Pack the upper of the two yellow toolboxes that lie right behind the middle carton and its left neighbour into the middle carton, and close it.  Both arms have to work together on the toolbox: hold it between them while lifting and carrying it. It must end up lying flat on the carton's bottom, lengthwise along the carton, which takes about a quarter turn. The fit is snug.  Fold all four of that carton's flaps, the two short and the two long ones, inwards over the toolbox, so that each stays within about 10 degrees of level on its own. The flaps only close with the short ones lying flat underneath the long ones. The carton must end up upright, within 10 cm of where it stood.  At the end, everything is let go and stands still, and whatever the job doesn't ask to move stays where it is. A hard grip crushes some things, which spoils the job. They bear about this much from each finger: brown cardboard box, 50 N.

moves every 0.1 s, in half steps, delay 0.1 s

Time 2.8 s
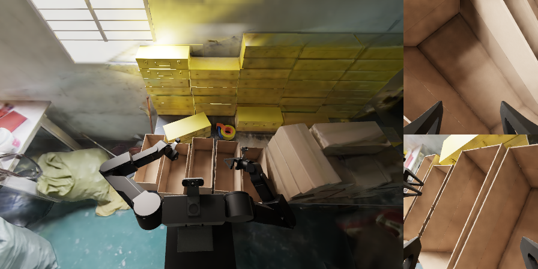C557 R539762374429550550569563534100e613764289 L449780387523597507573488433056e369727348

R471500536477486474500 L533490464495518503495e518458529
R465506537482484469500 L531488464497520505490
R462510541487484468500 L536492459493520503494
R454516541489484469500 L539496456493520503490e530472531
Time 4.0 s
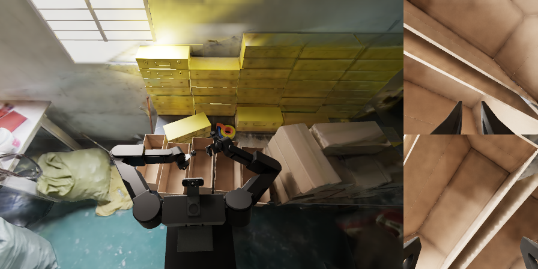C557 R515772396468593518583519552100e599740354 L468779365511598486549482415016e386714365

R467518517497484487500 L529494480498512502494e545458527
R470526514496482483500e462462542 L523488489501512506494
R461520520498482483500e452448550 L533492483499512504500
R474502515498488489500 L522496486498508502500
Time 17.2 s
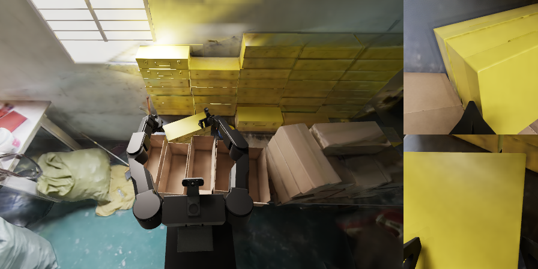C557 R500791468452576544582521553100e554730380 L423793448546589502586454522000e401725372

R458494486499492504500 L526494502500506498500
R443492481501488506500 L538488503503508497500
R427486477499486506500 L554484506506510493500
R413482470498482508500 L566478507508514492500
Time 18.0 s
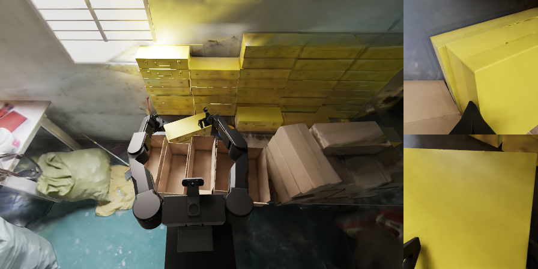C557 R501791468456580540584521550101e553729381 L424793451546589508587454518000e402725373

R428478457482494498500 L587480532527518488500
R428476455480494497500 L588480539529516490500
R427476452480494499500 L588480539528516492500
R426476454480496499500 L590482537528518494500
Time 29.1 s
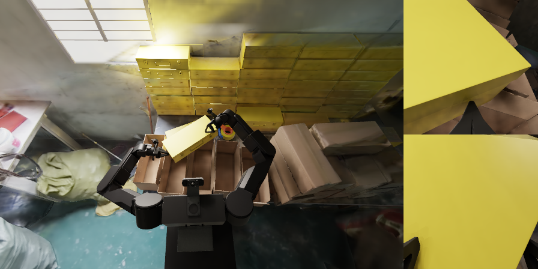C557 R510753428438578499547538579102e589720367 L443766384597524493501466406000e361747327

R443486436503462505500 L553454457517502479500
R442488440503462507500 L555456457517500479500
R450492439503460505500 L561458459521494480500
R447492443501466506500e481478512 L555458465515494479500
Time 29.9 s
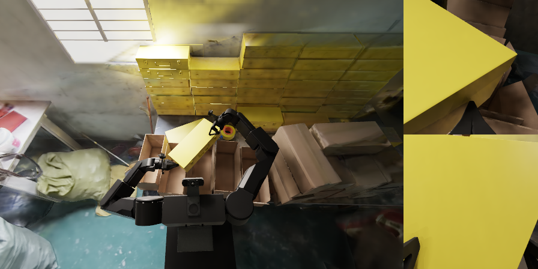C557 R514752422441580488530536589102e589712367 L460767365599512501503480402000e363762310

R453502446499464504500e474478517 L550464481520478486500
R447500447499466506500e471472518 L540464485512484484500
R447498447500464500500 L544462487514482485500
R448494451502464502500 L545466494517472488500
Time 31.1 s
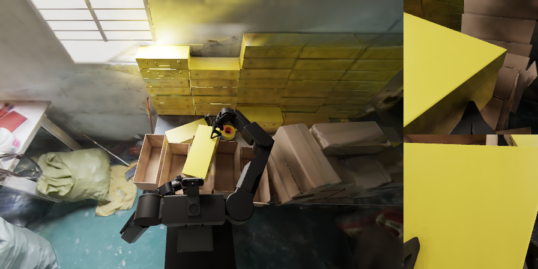C557 R512753417449581472500533594102e579705372 L489767343593501538538491408000e388789278

R444514458498472498500 L507472514502476490500
R443510460498472502500 L506476518503470495500
R448514457498474502500e453486518 L503476515498476491500
R444516458495474503500e447482517 L501476515500478492500
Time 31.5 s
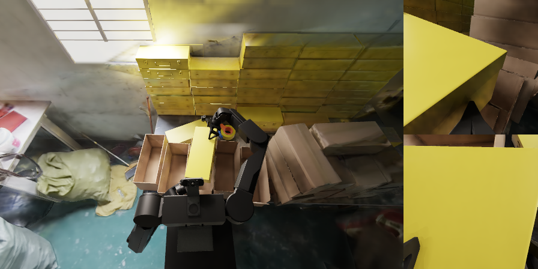C557 R507755416452582469493532594102e573701375 L493767341588501548548487413000e398793267

R456514461497474497500 L495476521503474495500
R455508463496478501500 L495472521500476490500
R458510462496478501500 L494472519502480492500
R462510467496480501500e463490510 L491472521503478495500
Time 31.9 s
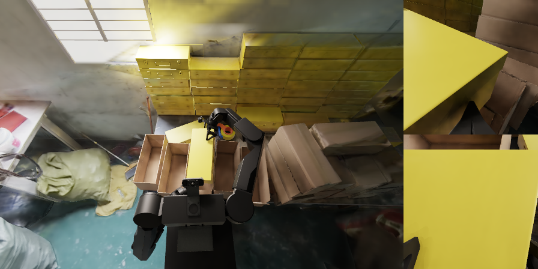C557 R504756416455583467488532594102e566699377 L496768339583502555555483418000e406794260

R466510470495484503500e463486510 L492472517502482492500
R471506475498486500500 L493470515502486492500
R480498481500488502500 L490468516505490495500
R483496484500490502500 L489466514508492494500
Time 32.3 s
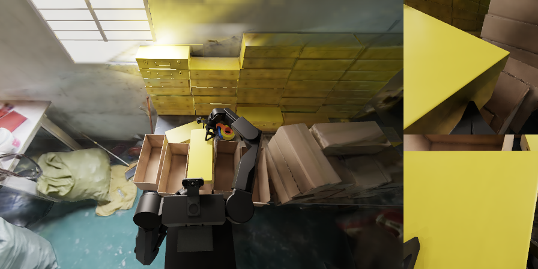C557 R502757416456583465486532594102e563697378 L497768339580504560559480422000e411794255

R482498481498492502500 L487466511508494494500
R482498481498492502500 L487468511507494495500
R482498479498490502500 L487470511507494495500
R480498479498490502500 L489470512507494495500
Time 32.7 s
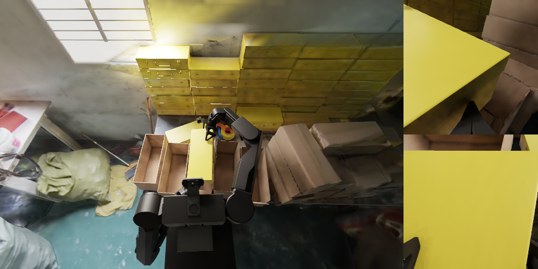C557 R502757416456583465486532594102e563697378 L497768339580503560560479422000e411794255

R480498479498490502500 L489472512509494496500
R480498479498490502500 L489470512507494495500
R480496479498490502500 L489472512507494495500
R480496479500490502500 L489472512507494495500
R480496481499490504500 L489472512507494495500
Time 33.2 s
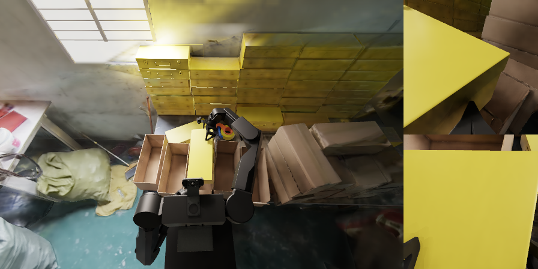C557 R502757416456583465486532594102e563697378 L497768339580503560560479422000e411794255

R482498479498490502500 L489472512507494495500
R482498479498490500500 L489472512507494495500
R480498479498492502500 L489472512507494495500
R480496481500492502500 L489472512507494495500
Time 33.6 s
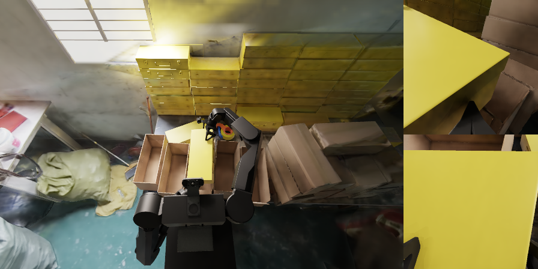C557 R502757416456583465486532594101e562697378 L497768339580503560560479422000e411794255

R482496479500490502500 L489472512507494495500
R483496478498490502500 L489472512507494495500
R485496478498490502500 L489472512507494495500
R484498480500490502500 L489472512507494495500
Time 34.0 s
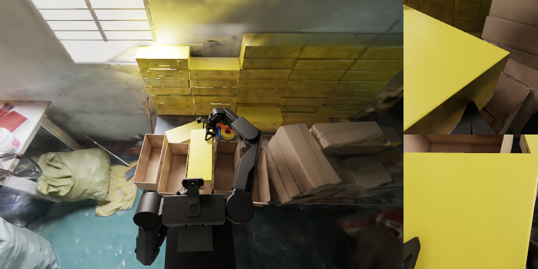C557 R502757416456583465486532594101e562697378 L497767339580503561560479423000e411794255

R480502473497486503500 L486476517507492497500
R477506464497484503500 L482482525507490497500
R476510462497482503500 L480480526507490497500
R477514458497478503500 L477480528507490497500
R481524457497478503500 L475484527506490501500
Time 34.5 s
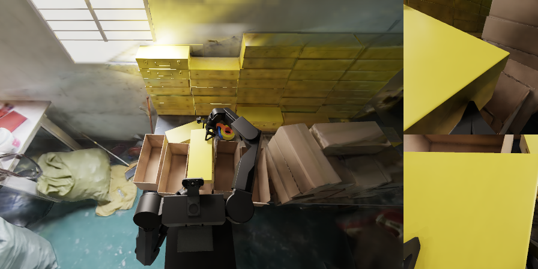C557 R502757416455583465484531594101e562698378 L497768339580503560560479422000e411794255

R483536459498478502500 L473488527505488505500
R483550459496480501500 L471498528502486511500
R481556459498480502500 L471506528501484515500
R477564458496480501500 L471514528499482520500
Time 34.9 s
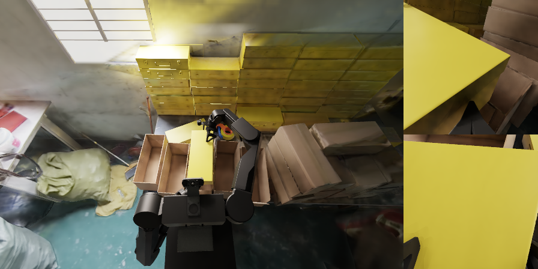C557 R503762416458584466481528594102e563701379 L497771339579511560561480423000e412794254

R475568457496482501500 L475518529495480521500
R471574458496482501500 L479518530493480521500
R465574455493482503500 L485518529493482521500
R463570457493482503500 L487520530493484521500
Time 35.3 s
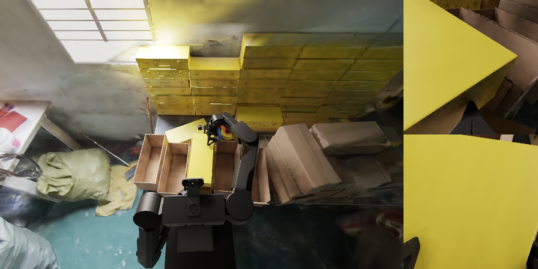C557 R505774416462587468480527594102e563709379 L495781339571532563569487429000e415793252

R461566456495482503500 L487520532494484519500
R461560456495482505500 L487514532496484516500
R461554454495484505500 L488508534499486512500
R463550457495484505500 L489502532500488510500
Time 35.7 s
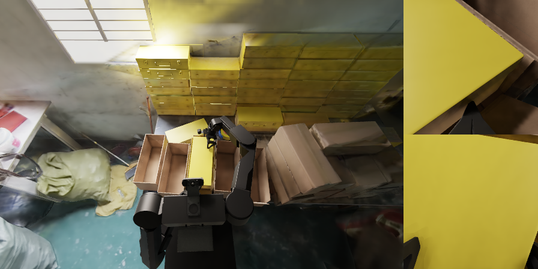C557 R505785416464588469480526595102e562718380 L495791339561550561574491433000e420794251

R463546457493482505500 L488500534500488510500
R464544459493482505500 L489494539502488509500
R466542461495484503500 L491492541504488509500
R468542460495486505500 L490492543504488509500
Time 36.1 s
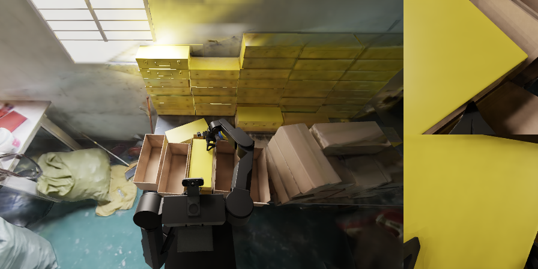C557 R504792415466588468479526594102e561724380 L494798338554562557576493436000e424795251

R468540462495486505500 L492488543505490507500e513520544
R467536464495486505500 L492484545507492506500e506520546
R467532464495486505500 L493480548511492505500
R469526466495488505500 L490480545511492505500
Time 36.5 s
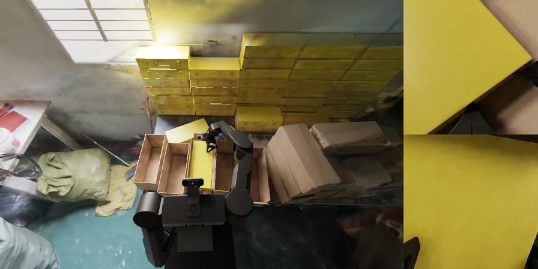C557 R504798415467589469479525595102e560728379 L495803338548570553578494437000e426796253

R470524469495488503500 L493484541507492504500
R475516476495490503500 L494488534508496502500
R477508482497494503500 L496492528508498502500e489512530
R488504491500496502500 L496502516503500503500e484508527
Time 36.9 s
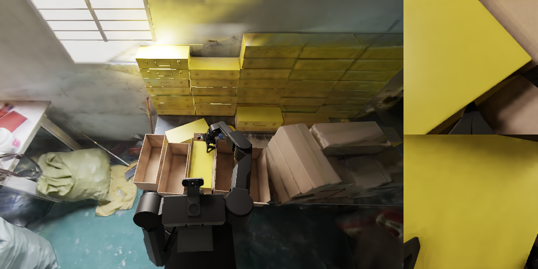C557 R504800416467589470480525595102e559730379 L495804338546571553579495438000e428797254

R495502497500498500500 L499508506501504504500
R498500502500500500500 L498512500499504504500
R503500505502502498500 L498516498499504506500
R501484504 L497502497499502506500
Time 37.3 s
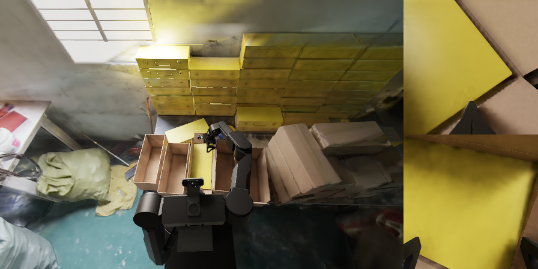C557 R504800416467590470481525595100e559730379 L496804338546571553579495438000e428798255

R503468503 L497488495497504505500
R502470502 L497488497e492506517
R511484505 L497490503e489504514
R514498501 L499494504
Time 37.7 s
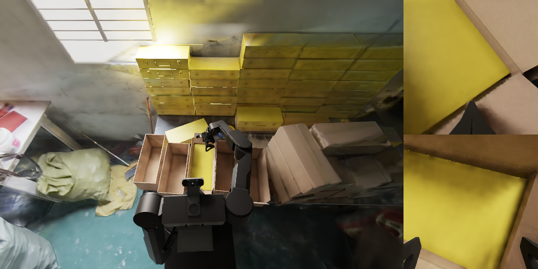C557 R502797417466590471481524595100e559728380 L495804337545574550578495438000e428798256

R515502499 L499494506
R515500499 L499494506
R513500499 L497494505
R510500500 L497494505
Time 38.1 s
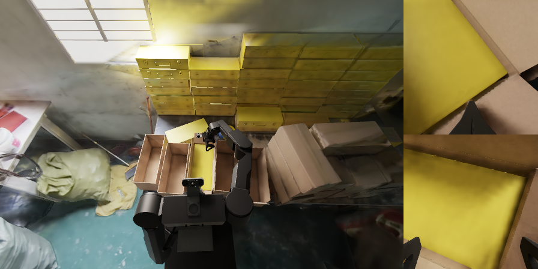C557 R503797417467590471481524595100e559727380 L496803337545574550578495437000e427798257

L497498503
L500496502
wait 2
R497476520504510499500 L498484473505510495500
R496454536508520500500 L496472446510520492500
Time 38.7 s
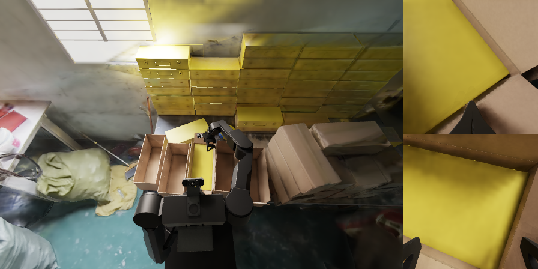C557 R504796417467590472483524596100e560727379 L495803337546573551577496436000e425798257

R498446536510516500500 L489476440507520495500
R499450539511516498500 L496482427503522495500
R494456546509520496500 L502476427508526492500
R493462537509514498500 L499484434504522493500e434472485
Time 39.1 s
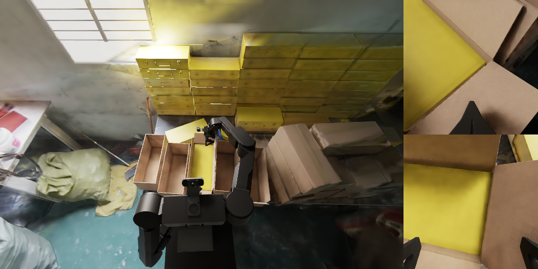C557 R504787426465592482497518598100e562721380 L495797328557566549566498425000e414795255

R490488543509516496500 L505490435502524492500e435474495
R485518548510524494500 L516488432507532489500
R486550526508518494500 L519496435509536488500
R476570488 L521504445507534487500
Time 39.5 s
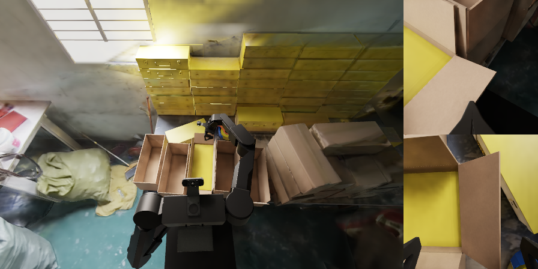C557 R505785435466594495513510599100e562719380 L497794316571558540550499413000e402790255

R477558450496498501500 L517540469504526493500
R475528429494500501500e550540481 L515572489503520497500
R484502443498494502500e545524484 L504568499499510504500
R485490449494510507500 L500554516497504505500
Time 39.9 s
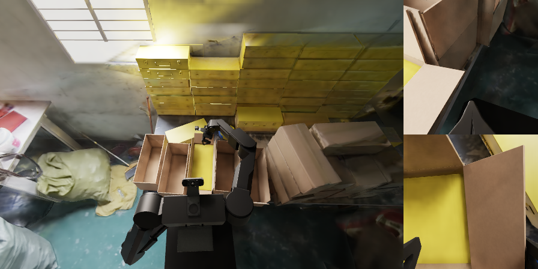C557 R502793429468595496516510598100e565724378 L501799311581551530535500406000e395788260

R478488442489524504500 L504536536
R470484415486522507500 L503510558507496506500
R471486413487524505500 L504480564512490509500
R474494435491510504500 L507470549512490503500e523520524
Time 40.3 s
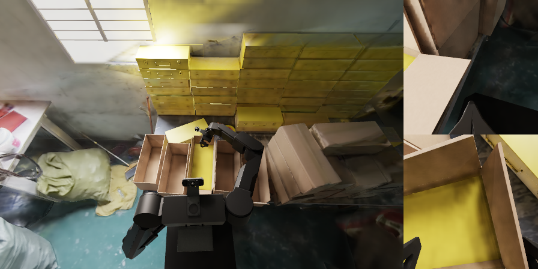C557 R500789421465594497536516592100e574726375 L501804315579554527532500405000e394790266

R477504441491508504500 L507454559518486500500e529522527
R479510450489522504500 L505454559521486509500
R484512451491514504500 L509456549516488504500
R484526453491514504500 L514458556518486502500
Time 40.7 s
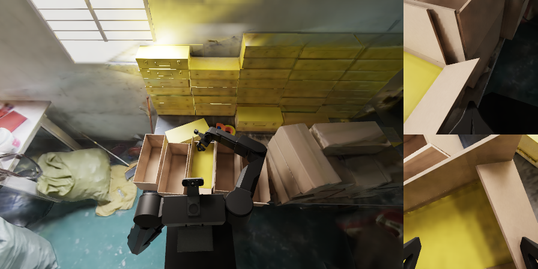C557 R496789412464593497547522586100e578728372 L501797324574555538539512409000e400794270

R483534465489524504500 L508470563520484511500
R488532464489516504500 L512470556515488506500
R487542475489516504500 L511486560517486508500
R488548489489522504500 L507506567519482517500
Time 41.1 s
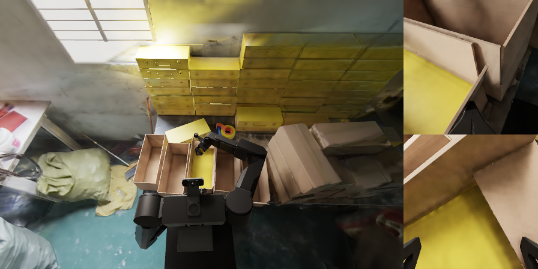C557 R494794407462592497558527577100e579733371 L502792336567554552545526415000e407799276

R490542490491514502500 L513508550512488511500e534516532
R490528490493508503500 L513532542511486513500e526510522
R488514497497506503500 L510556539515484522500
R488510497 L514556520505490515500
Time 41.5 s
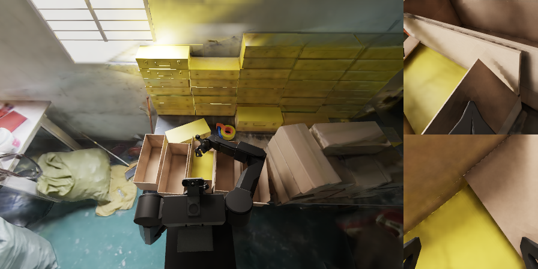C557 R494800406461592497565530570100e579737370 L502794346554552566551542425000e412801281

R489494495 L516552510501492513500
R490474498 L510556509507488516500
R493446505500504498491 L510548500502492511500
R495422511503508497491 L513534487493500503500
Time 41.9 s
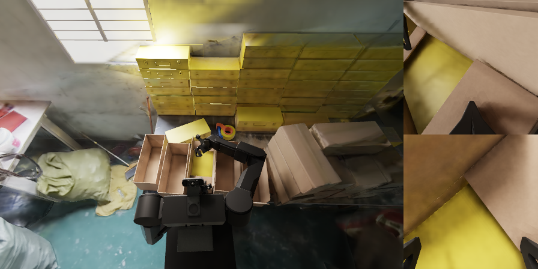C557 R495799405461592496567531567098e579736370 L502802352543552574552553433000e415802281

R494414517506508499495e505470505 L509516486494500499500
R509432525505516495482e505474503 L507482489494500499514
R525452534504526491482 L505450489496500499506
R530466538505526489473 L501420494506498493511
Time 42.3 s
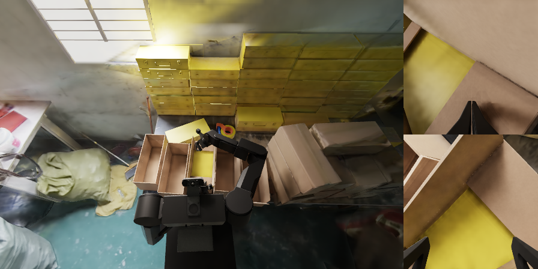C557 R496786409465594501576528559076e580731371 L502802350542555573551552432004e416802281

R530478531505522489484 L496408501513496489505
R529490527503520488491 L493412503515496489505e504502526
R542492530501524488483 L481422504524494485520e483496511
R555490537499530485482 L470434503533492483520
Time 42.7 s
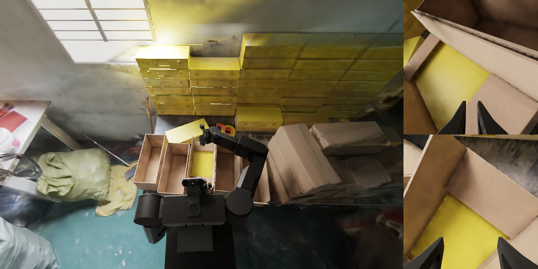C557 R502782415473596506586522546050e580726372 L501787350543546577556554437015e417802282

R567490538499534485472e511462498 L455456492525490487531
R566490536501530488483e513462497 L461470483517490488521
R554492525498522491491 L471472485513492489512
R541498518497518493484 L476478486508494494521e482492481
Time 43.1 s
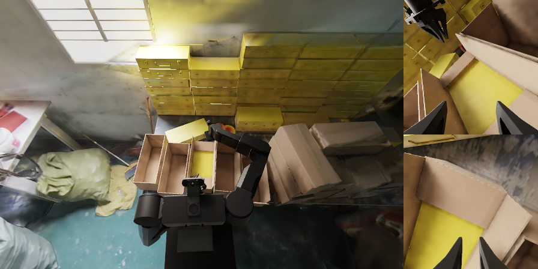C557 R512779420483598510595514528017e581721372 L494776351541524588566558453049e411800279

R535500510497514495483 L480480489507494495520e484494488
R530496511499512496494 L484482488507496495511
R528496511498512498500e507476497 L488488491505496495500
R523498509498510498500e502474498 L488494489
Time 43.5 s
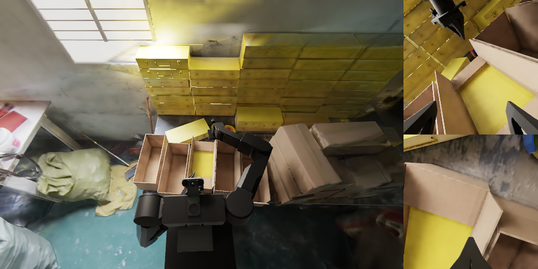C557 R518779422486599509597512519000e583719371 L490771351539516591570558459069e408799278

R524496512501508496500 L488496489500496498500
R522498511501508496500 L488492491503496497500
R523500509499508496500 L490494490501496496500e492496492
R521498509500508498500 L490496491500496498500e489496495
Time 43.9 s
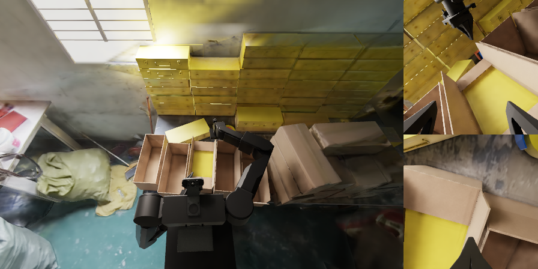C557 R521779422488599509598510515000e583716371 L488768350537513592573557462069e407799277

R514496509500506498500 L495498493
R509498506e502488500 L497500495
R505498505 L499502496
R503498505 L499502496
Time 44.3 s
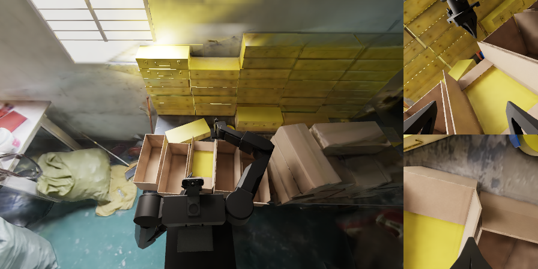C557 R523779423489599509599510512000e584715371 L487768349537512592574557463069e406798277

R503500505 L499502496
R503502505
R501502504 L498502498
L498502498
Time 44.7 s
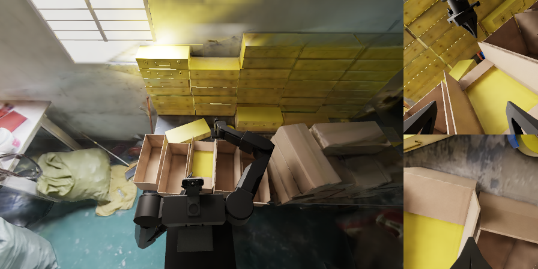C557 R523778423490599509599509512000e583714371 L487768349537512592573557464069e406798277

hold
hold
hold
hold
